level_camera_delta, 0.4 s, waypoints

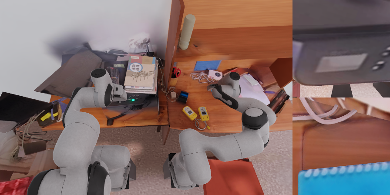R 572 1136 717, -2 97 24, 100 0 9, 36. L -231 847 454, 0 100 0, 100 0 1, 78. Camera 1153, -2 87 49, 100 2 0

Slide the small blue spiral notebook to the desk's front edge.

R486495488499500500499
